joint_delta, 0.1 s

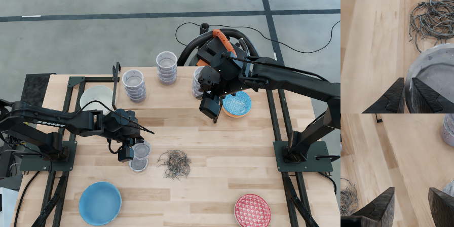R joints -18 88 92 -55 1 -1, 132 -85 288, 21 60 -78, 95 -32 1, 27. L joints 8 74 33 -7 4 5, 37 133 104, 3 -65 -76, -100 -4 0, 6. Camera -298 4 1022, 44 2 -90, 0 -100 -2

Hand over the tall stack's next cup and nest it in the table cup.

R443501523481503504501 L500481450530502503494
